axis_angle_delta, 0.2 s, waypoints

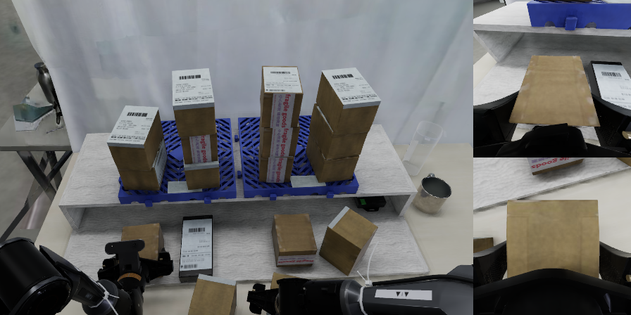R 152 -113 96, 34 -9 -94, -24 -97 1, 99. L 293 224 66, 81 9 -58, 11 -99 0, 98. Camera -131 0 828, 71 -1 -71, -2 -100 0

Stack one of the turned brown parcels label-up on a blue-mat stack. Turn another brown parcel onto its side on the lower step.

right position: -0.2 -0.1 -0.3; rotation: 0.65 0.36 0.66 0.6; gripper: 10.0
left position: 0.2 0.0 0.1; rotation: -0.11 -0.99 0.07 0.6; gripper: 10.0
